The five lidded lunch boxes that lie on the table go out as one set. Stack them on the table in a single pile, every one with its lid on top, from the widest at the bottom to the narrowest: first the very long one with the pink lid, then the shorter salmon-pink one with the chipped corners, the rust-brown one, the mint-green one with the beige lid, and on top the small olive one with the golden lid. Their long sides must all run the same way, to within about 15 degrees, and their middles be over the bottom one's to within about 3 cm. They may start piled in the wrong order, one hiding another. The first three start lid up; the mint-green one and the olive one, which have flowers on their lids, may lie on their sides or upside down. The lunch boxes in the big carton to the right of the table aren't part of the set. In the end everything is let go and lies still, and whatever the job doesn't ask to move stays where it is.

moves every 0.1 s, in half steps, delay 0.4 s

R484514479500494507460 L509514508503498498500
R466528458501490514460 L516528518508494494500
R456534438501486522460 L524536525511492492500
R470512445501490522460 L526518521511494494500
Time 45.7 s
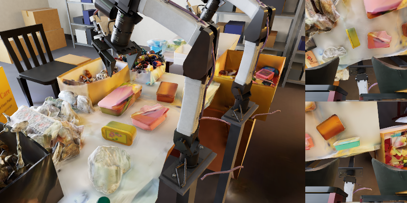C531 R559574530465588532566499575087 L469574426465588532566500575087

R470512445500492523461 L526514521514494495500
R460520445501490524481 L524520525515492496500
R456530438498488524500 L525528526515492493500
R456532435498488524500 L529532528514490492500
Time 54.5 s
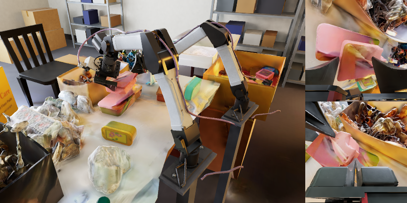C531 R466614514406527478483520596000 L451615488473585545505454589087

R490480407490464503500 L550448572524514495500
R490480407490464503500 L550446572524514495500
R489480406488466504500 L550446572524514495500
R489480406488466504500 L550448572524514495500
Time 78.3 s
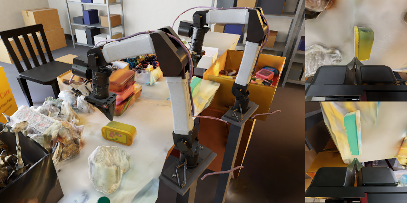C531 R554608516490599495418495557000 L457622421488599507537498593000

R506500511517490499500 L502494476498500507500
R504496509514490499500 L502492476498500507500
R504490509513492500500 L501490479498500507500
R503486510514492502500 L500488480
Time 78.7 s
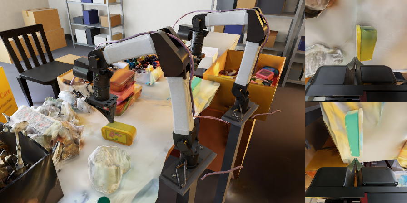C531 R554612516493600497416496554000 L458623419488599505539501592000

R502486509514492502500 L499488483
R503486508514492502500 L499488483
R503484508512494503500 L499488483
R504484509512494503500 L499488483
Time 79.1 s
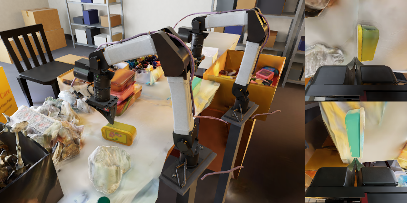C531 R554613516494600498415496553000 L458624418487599504539502592000

R502482509512494503500 L499488483
R502482509512494503500 L499488483
R503482510512494503500 L500488487
R502482509512494503500 L501494492
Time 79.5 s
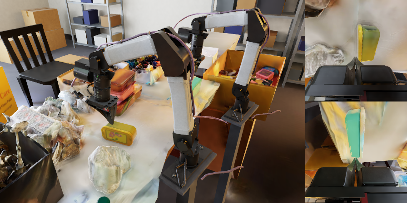C531 R555614516495600499415496552000 L458624418487599503539502592000

R502482509512494503500 L502500496
R502484509512494503500 L502502496
R502482509512494503500
R502484509512494503500
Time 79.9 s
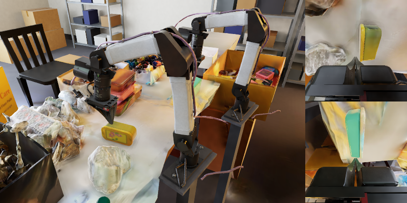C531 R555614516494600499415496552000 L458622417485599503539503592000

R503484510512494503500
R503482510512494503500
R502482509512494503500
R502484509512494503500
R502484509512494503500
R503484510512494503500
R502482509512494503500
R503484508512494503500
R502484509512494503500
R502482509512494503500
R503482510512494503500
R502484513518494504540 L500500500500500500540
R503484518525494506540 L500500500500500500540
R505492514522494506540 L498500501500500500540
R506500511518494504540 L500500500500500500540
R504508509515496503540 L500500500500500500540
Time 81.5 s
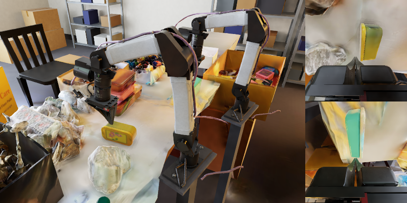C531 R554614516494600499415496552007 L458622416485599503539503592006

R502512509514496502522 L500500500500500500523
R502514506513496500506 L500500500500500500506
R500514507512496499500
R503518508510496497500
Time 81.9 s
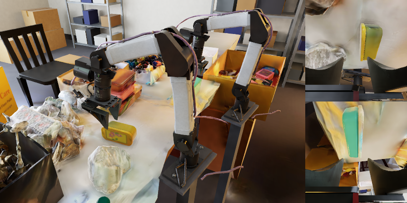C531 R554616517492600504414491551073 L458622416485599503539503592072

R502522509510496497500
R502534509508496497500
R502538509506498495500
R505530506506498495500
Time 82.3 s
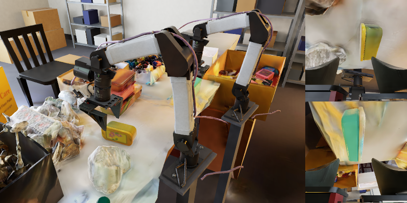C531 R554620517492600505414490550086 L458622416485599503539503592086

R505524506506498495500
R502520509508498497500
R502520509508498497500
R503518508508498497500
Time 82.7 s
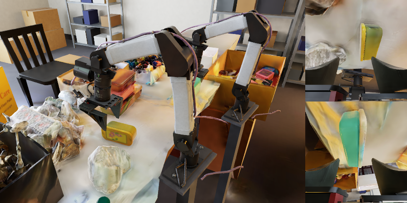C531 R553626517492600505414491550086 L458622416485599503539503592086

R503516508509498498500
R502514509509498498500
R502510503504498499500
R502506499500498500500
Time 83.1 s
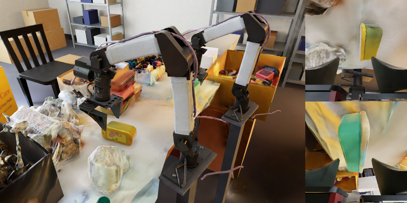C531 R553631517493600505414491550086 L458622416485599503539503592086

hold
hold
hold
hold
